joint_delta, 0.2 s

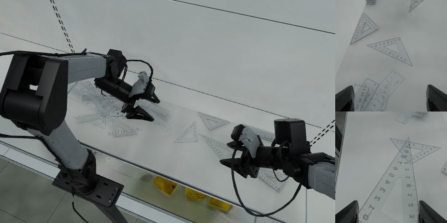R joints 29 81 35 -7 -42 -40, 219 -61 91, 7 80 -59, 99 -10 -2, 60. L joints 7 90 52 -49 55 88, 273 205 112, 12 -81 -57, -99 -14 -1, 71. Camera -122 -1 725, 54 21 -82, 37 -93 0

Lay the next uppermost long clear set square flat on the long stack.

R406457463434445400496 L547516497530500458501
